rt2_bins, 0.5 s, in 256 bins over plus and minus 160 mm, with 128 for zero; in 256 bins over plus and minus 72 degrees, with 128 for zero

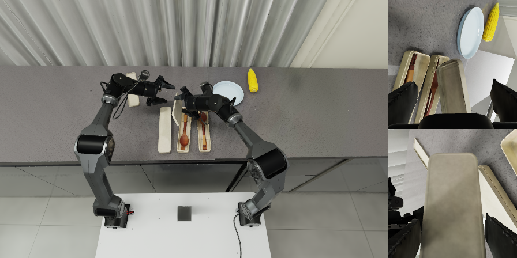R 389 14 147, 45 67 -59, -44 -40 -80, 56. L 442 68 148, 24 -80 -55, 27 -49 83, 72. Camera -134 -23 826, 51 -2 -86, -1 -100 2

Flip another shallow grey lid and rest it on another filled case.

0 110 109 99 68 110 145 138 182 210 104 188 111 125 67
